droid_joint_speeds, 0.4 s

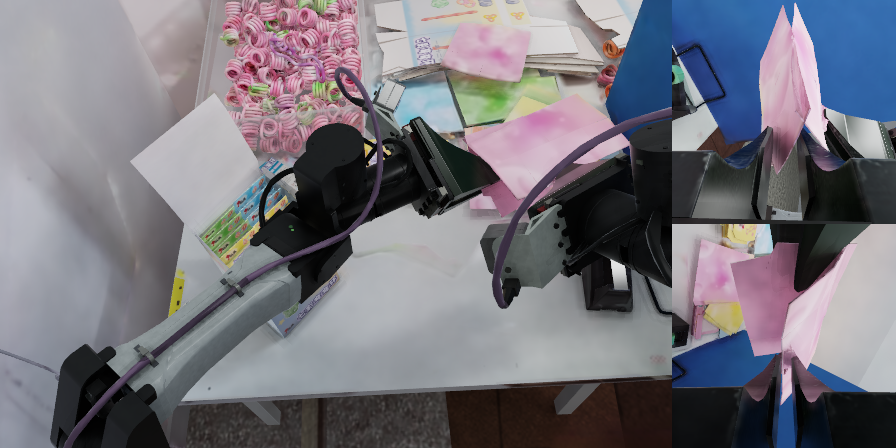R joints 28 78 94 -49 -4 -93, 357 -148 369, 70 46 -54, 45 30 84, 9. L joints -34 102 85 13 26 -68, 385 -76 342, 50 -87 -4, -29 -21 94, 20. Camera -2 1 855, 52 16 -84, 9 -99 -13

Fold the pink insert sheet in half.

[0.00, 0.00, 0.00, 0.00, 0.00, 0.00, 1.00, 0.00, -0.02, -0.01, -0.03, -0.02, 0.01, 0.77]
